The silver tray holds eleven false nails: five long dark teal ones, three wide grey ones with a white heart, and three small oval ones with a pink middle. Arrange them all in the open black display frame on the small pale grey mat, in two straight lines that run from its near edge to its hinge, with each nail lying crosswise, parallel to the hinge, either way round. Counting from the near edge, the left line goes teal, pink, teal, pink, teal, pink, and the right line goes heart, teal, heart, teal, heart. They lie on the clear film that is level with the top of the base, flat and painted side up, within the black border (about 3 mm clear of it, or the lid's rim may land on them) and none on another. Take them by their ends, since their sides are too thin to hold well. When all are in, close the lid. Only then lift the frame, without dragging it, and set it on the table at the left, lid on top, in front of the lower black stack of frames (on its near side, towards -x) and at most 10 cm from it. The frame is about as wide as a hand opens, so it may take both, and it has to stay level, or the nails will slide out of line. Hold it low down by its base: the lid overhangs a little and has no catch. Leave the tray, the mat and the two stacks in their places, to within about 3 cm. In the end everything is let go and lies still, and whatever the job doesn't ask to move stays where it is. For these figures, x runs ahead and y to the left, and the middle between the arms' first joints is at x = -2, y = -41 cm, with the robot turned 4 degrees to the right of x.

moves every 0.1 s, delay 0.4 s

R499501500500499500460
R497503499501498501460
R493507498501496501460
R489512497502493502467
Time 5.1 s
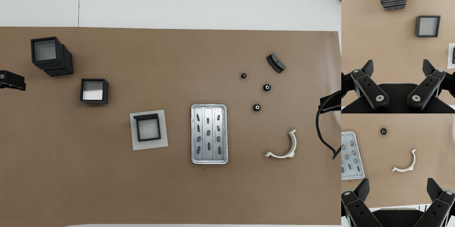C581 R606638275503600494600496492088e601581161 L395649293501600504600499499088e397586171

R482518495504490503482
R478522493505487505492
R471526487507484507500
R467528483508481508500
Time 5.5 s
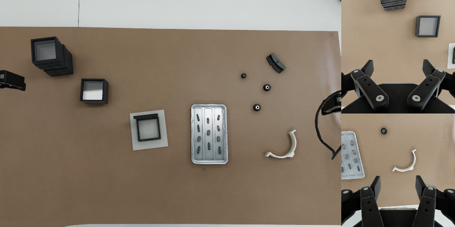C581 R605639275503600494600497494047e601581161 L395649293501600504600499499088e397586171

R465530479509480508500
R464531477509479508500
R470526479508483507500
R470526479508483507500
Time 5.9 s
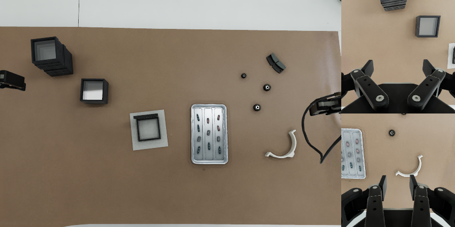C581 R598647276499600498600501508039e600581158 L395649293501600504600499499088e397586171

R469527481509482507500
R473523483508484507500
R471525482508483507500
R469526482508482507500
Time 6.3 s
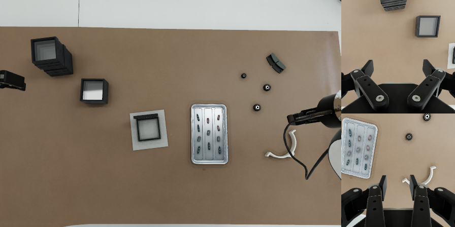C581 R589657273493600503596506526039e600580152 L395649293501600504600499499088e397586171

R473522483508484507500
R471523483508483507500
R470524482509482507500
R474521484508484507500
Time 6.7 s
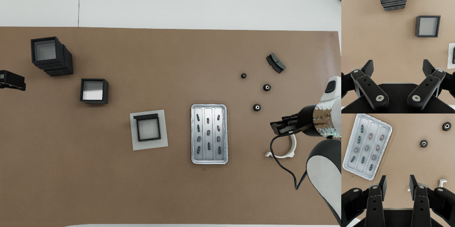C581 R580665271486599507590509543039e600580148 L395649293501600504600499499088e397586171

R473523483508484507500
R472524483508483508500
R476520485508484507500
R474522485508484507500
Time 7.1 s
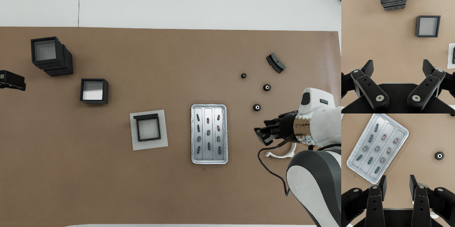C581 R571674268480597510580511559039e601580147 L395649293501600504600499499088e397586171

R472524486508483507500
R475521488507485507500
R474525488507484507500
R473528490508482507500
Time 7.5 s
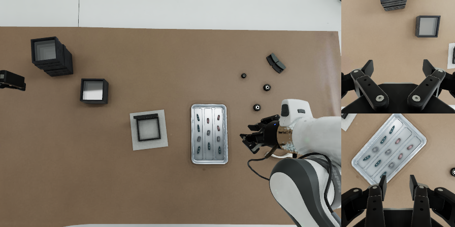C581 R563682265472595511569511572039e601580147 L395649293501600504600499499088e397586171

R476526493507484506500
R474529493507484506500
R472531494507483506500
R476527495506485505500
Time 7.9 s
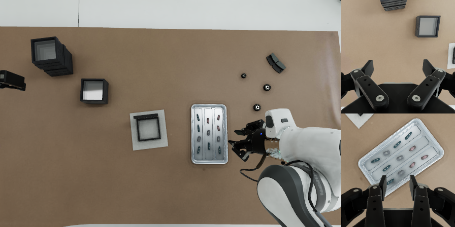C581 R554689261464592512554510583039e601580148 L395649293501600504600499499088e397586171

R476528495506485505500
R477526496506486505500
R481522497506488505500
R483520498506490504500
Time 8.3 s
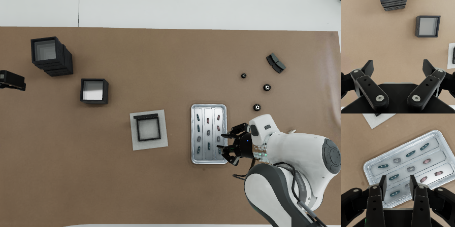C581 R545698258456589510538508592039e600580153 L395649293501600504600499499088e397586171

R485517499505491503500
R487514500505492503500
R489510501504494502500
R491508503504495502500
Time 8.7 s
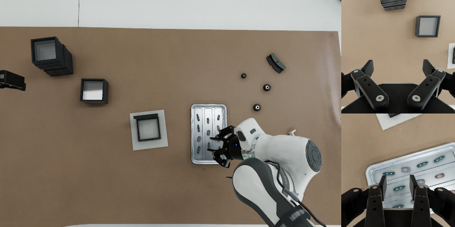C581 R539705256451587508525506597039e597581159 L395649293501600504600499499088e397586171

R491506504503496502500
R491505505503496503500
R491506505503496503500
R492504506503497502500
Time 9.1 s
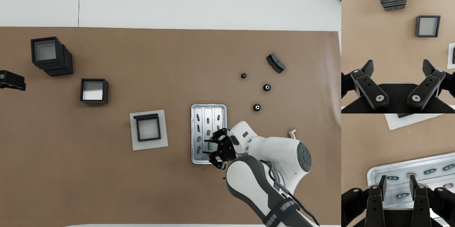C581 R536709254449586506518503598039e595582162 L395649293501600504600499499088e397586171

R492504506502497502500
R492504506502497502500
R493502506502498502500
R494501506
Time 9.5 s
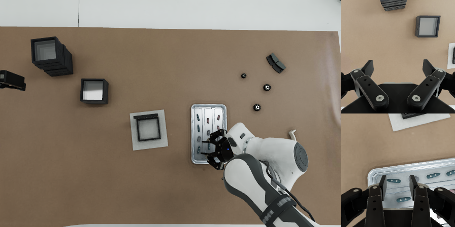C581 R534711253448585506514502599039e594582163 L395649293501600504600499499088e397586171

R495500506
R496499506
R496499506
R497500505
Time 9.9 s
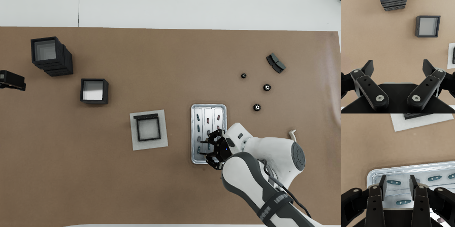C581 R533712253447585505512501599039e593582164 L395649293501600504600499499088e397586171

R498500504
R499501502
hold
hold
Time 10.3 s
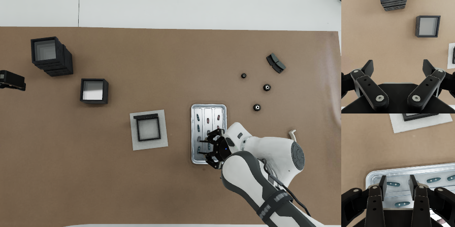C581 R532712254446584506511500599039e593582165 L395649293501600504600499499088e397586171

hold
hold
hold
R500500499500501499500
